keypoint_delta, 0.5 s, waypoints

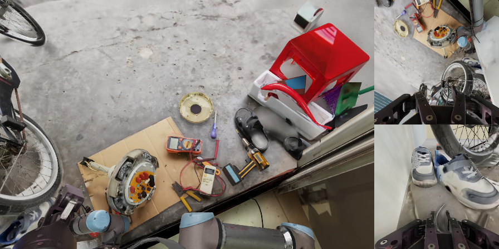R -581 1123 -17, -78 61 -13, -17 0 99, 26. L -236 419 31, -42 74 53, -53 27 -80, 57. Camera 1138, 0 91 42, 100 0 0

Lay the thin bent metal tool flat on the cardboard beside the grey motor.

R529467527478482611500475560 L500500500497501496502499504
